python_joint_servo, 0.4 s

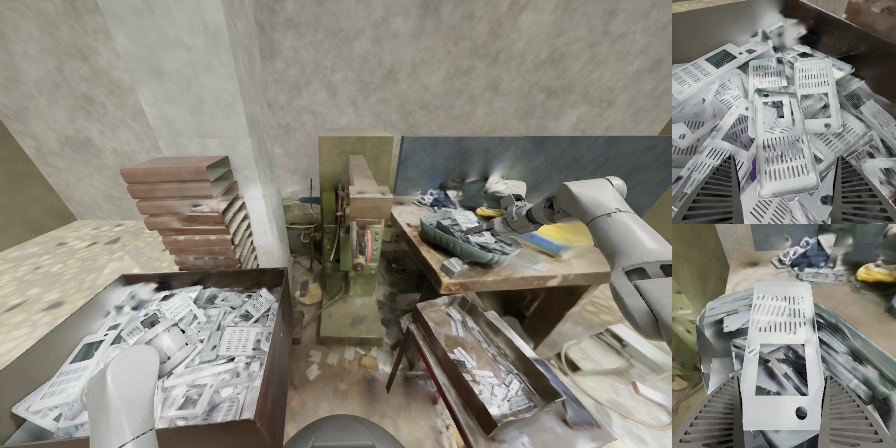R joints -4 -52 -11 -62 28 -65 27, 719 -585 959, 69 -2 -72, -7 -100 -4, 98. L joints 65 -9 -33 -134 -47 65 57, 377 527 768, 39 53 -75, 83 -56 4, 114. Base. Camera 42 24 1405, 86 -1 -50, -1 -100 0
right.servo_j([-0.062, -0.915, -0.187, -1.075, 0.484, -1.126, 0.470])
right.gripper.move(0.098)
left.servo_j([1.142, -0.165, -0.574, -2.333, -0.823, 1.134, 0.995])
left.gripper.move(0.114)
base.move(0.000, 0.000, 0.000)

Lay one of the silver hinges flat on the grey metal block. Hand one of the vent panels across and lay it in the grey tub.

right.servo_j([-0.069, -0.909, -0.187, -1.063, 0.482, -1.106, 0.470])
right.gripper.move(0.077)
left.servo_j([1.129, -0.183, -0.578, -2.334, -0.803, 1.146, 0.983])
left.gripper.move(0.115)
